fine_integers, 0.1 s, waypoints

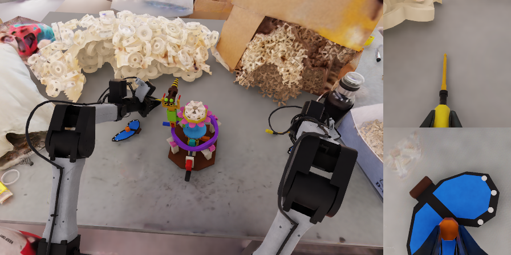R 450 -448 42, 31 -45 -84, -89 -44 -9, 16. L 622 132 29, 63 -66 -42, -72 -70 2, 12. Camera -48 -95 761, 60 7 -80, 12 -99 0
45037,-44774,4169,23734,-15177,7692,1587,62166,13201,2903,21546,-8927,13638,1238

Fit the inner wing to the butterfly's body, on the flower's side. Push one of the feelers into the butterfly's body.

48554,-37086,9538,27333,-10658,7557,68,57512,13231,8534,21926,-8863,14459,0
